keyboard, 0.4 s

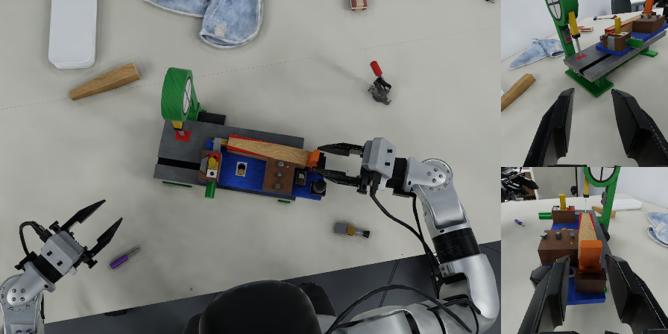R 118 807 225, -96 15 22, 22 -2 98, 31. L -228 817 137, 68 14 72, 69 23 -69, 34. Camera 926, 0 97 26, 100 0 0

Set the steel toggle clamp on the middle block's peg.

R> d37 r4 w12 k1 e8 l5
